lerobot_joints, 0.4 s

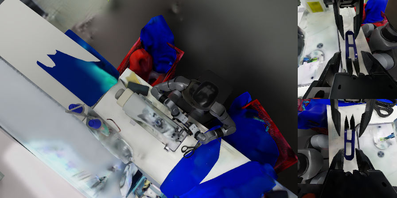R joints -47 -39 52 -42 59 69 -1, 153 32 56, 5 63 -77, 100 -9 -2, 26. L joints -8 59 -19 -23 -15 10 -70, 157 80 53, -13 -76 -64, -99 16 1, 49. Camera 373 -112 1451, -14 -11 -98, -62 79 0
{"right_j1.pos": -46.8, "right_j2.pos": -39.2, "right_j3.pos": 52.4, "right_j4.pos": -41.5, "right_j5.pos": 58.8, "right_j6.pos": 68.9, "right_j7.pos": -1.4, "right_grip.pos": 31, "left_j1.pos": -8.4, "left_j2.pos": 59.3, "left_j3.pos": -19.0, "left_j4.pos": -22.5, "left_j5.pos": -14.9, "left_j6.pos": 9.9, "left_j7.pos": -70.1, "left_grip.pos": 60}

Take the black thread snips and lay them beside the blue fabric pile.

{"right_j1.pos": -46.8, "right_j2.pos": -39.1, "right_j3.pos": 52.4, "right_j4.pos": -41.5, "right_j5.pos": 58.9, "right_j6.pos": 69.0, "right_j7.pos": -1.3, "right_grip.pos": 0, "left_j1.pos": -8.4, "left_j2.pos": 59.1, "left_j3.pos": -19.1, "left_j4.pos": -22.1, "left_j5.pos": -14.7, "left_j6.pos": 9.1, "left_j7.pos": -69.7, "left_grip.pos": 0}
